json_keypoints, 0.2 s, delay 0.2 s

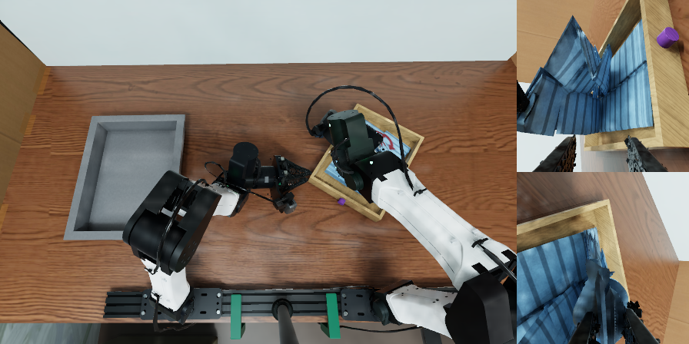R 392 -192 169, 69 -34 -64, 44 -51 74, 12. L 311 -67 100, 10 -97 -21, -26 18 -95, 27. Camera 64 35 799, 35 3 -94, 1 -100 -3
{"right": {"points": [309.3, -151.4, 246.2, 385.0, -184.4, 157.7, 398.8, -200.6, 181.2]}, "left": {"points": [298.9, 49.2, 125.3, 305.1, -63.3, 77.9, 317.3, -71.6, 122.3]}}

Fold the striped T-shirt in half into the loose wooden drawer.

{"right": {"points": [346.0, -174.3, 277.8, 415.3, -204.8, 184.1, 426.1, -215.1, 197.5]}, "left": {"points": [298.9, 49.2, 125.3, 305.1, -63.3, 77.7, 317.3, -71.7, 122.6]}}
